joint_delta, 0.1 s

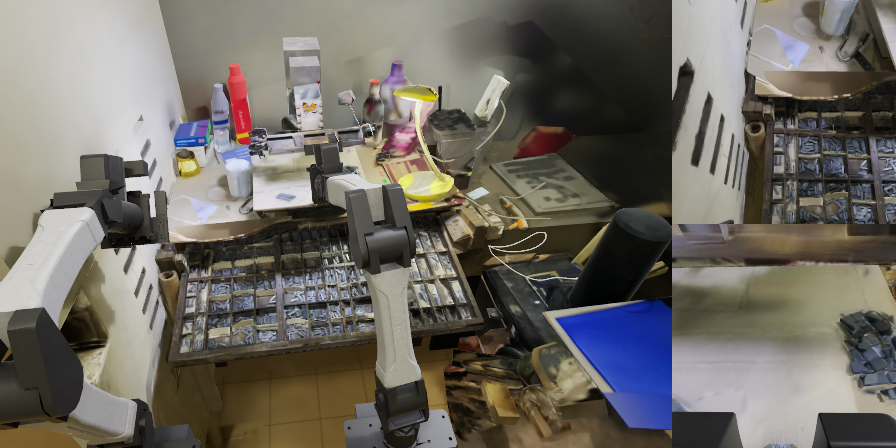R joints 9 120 96 -6 4 2, 583 -145 136, 86 7 -50, 8 -100 0, 11. L joints 1 73 72 -41 0 -1, 339 234 226, 74 1 -67, 2 -100 1, 73. Camera -321 -75 776, 77 -9 -63, -12 -99 0

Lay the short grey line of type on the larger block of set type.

R537475512488524509489
